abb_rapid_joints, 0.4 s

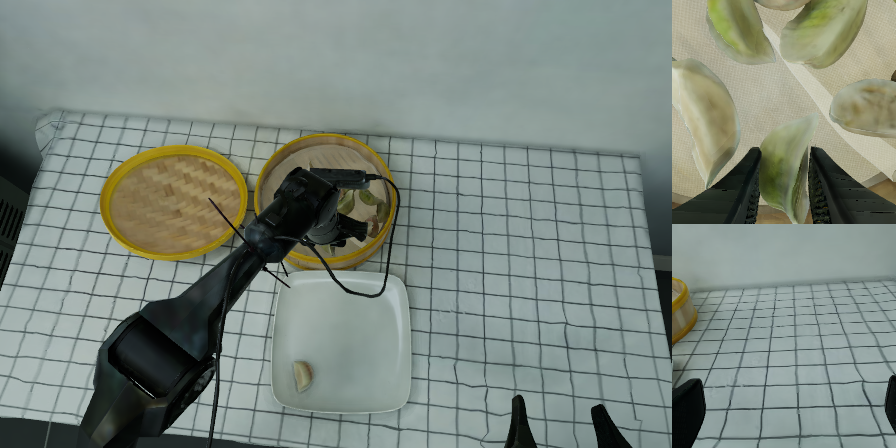R joints -1 -1 4 -1 17 4, 180 -288 155, 96 1 -26, 0 -100 -6, 99. L joints -30 132 -113 -2 65 -29, 432 43 59, 12 -6 -99, -2 -100 6, 23. Camera 169 0 773, 38 4 -93, 9 -100 -1
T_ROB_R: MoveAbsJ [-1.5,-0.8,3.6,-1.0,16.6,4.4], vmax, fine, tool0;
T_ROB_R: g_MoveTo 99.4;
T_ROB_L: MoveAbsJ [-29.6,131.9,-113.0,-2.1,65.3,-28.9], vmax, fine, tool0;
T_ROB_L: g_MoveTo 23.2;

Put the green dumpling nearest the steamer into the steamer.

T_ROB_L: MoveAbsJ [-30.2,132.5,-112.5,-2.3,64.6,-28.7], vmax, fine, tool0;
T_ROB_L: g_MoveTo 35.9;
